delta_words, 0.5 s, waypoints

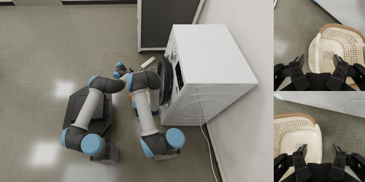R 73 1299 619, 31 87 37, 36 25 -90, 55. L -49 1300 921, 54 80 -27, 32 -49 -81, 64. Camera 1503, -1 85 53, 100 1 0

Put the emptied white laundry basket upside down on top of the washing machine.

R right 9 down 42 away 11 open 1 L right 16 down 41 near 9 close 9
